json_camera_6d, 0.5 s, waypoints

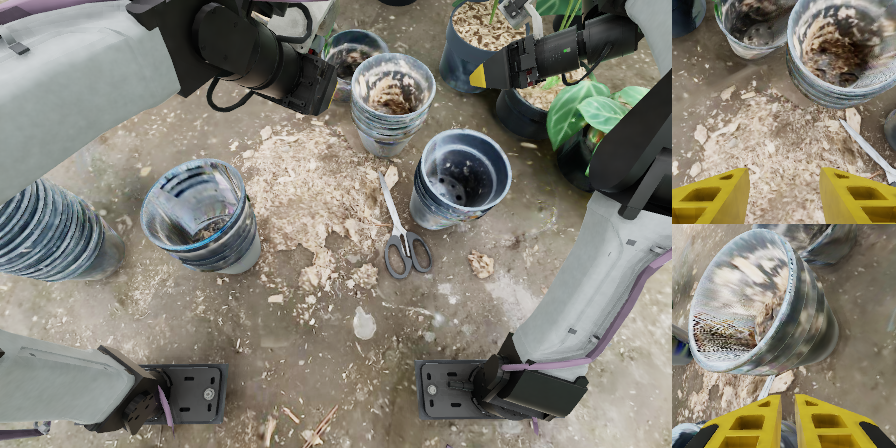R 233 -239 540, -77 4 64, 58 -36 73, 7. L -39 -187 445, 29 -20 94, 88 43 -18, 36. Camera 607, 0 -36 -93
{"right": {"position": [0.233, -0.239, 0.540], "rotation": [-0.259, -0.933, -0.249, 0.583, -0.357, 0.730], "gripper": 0.007}, "left": {"position": [-0.039, -0.187, 0.445], "rotation": [0.364, -0.881, -0.303, 0.885, 0.429, -0.182], "gripper": 0.036}}

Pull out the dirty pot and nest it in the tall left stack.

{"right": {"position": [0.224, -0.236, 0.533], "rotation": [-0.239, -0.941, -0.239, 0.544, -0.333, 0.770], "gripper": 0.000}, "left": {"position": [0.029, -0.219, 0.466], "rotation": [0.408, -0.815, -0.410, 0.831, 0.518, -0.203], "gripper": 0.036}}
